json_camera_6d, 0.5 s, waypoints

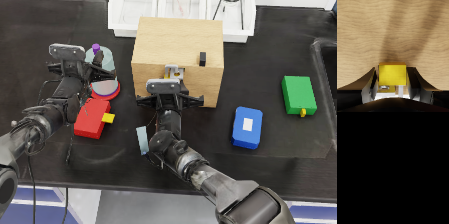R 8 -78 877, 3 -71 70, -100 -2 3, 39. L -204 -152 865, 15 -68 72, -99 -13 9, 36. Camera 816, 0 -57 -82
{"right": {"position": [0.008, -0.078, 0.877], "rotation": [0.006, 0.703, 0.711, -0.999, -0.021, 0.029], "gripper": 0.039}, "left": {"position": [-0.204, -0.152, 0.865], "rotation": [-0.029, 0.724, 0.689, -0.988, -0.126, 0.091], "gripper": 0.036}}

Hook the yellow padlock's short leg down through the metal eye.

{"right": {"position": [0.009, -0.080, 0.876], "rotation": [-0.006, 0.702, 0.712, -0.999, -0.034, 0.025], "gripper": 0.000}, "left": {"position": [-0.203, -0.152, 0.866], "rotation": [-0.033, 0.727, 0.686, -0.987, -0.130, 0.091], "gripper": 0.036}}
